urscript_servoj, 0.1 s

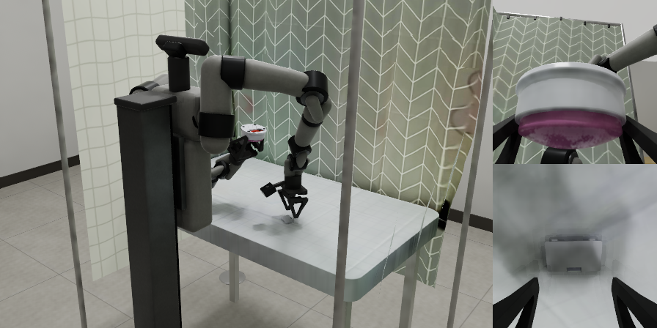R joints -79 38 -111 -94 -18 -3 -40, 339 -151 34, 0 0 -100, 51 86 0, 64. L joints -5 43 -53 -106 75 -48 -78, 319 2 272, -4 -64 77, -100 8 1, 79. Camera -1063 -1126 824, 72 60 -34, 64 -77 0
servoj([-1.3742, 0.6665, -1.9431, -1.6415, -0.3066, -0.0476, -0.6968]) # right
rq_move(74) # right
servoj([-0.0891, 0.7533, -0.9182, -1.8500, 1.3055, -0.8387, -1.3676]) # left
rq_move(32) # left

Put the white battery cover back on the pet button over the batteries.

servoj([-1.3283, 0.6397, -1.9444, -1.6111, -0.3235, -0.0429, -0.6847]) # right
rq_move(73) # right
rq_move(65) # left
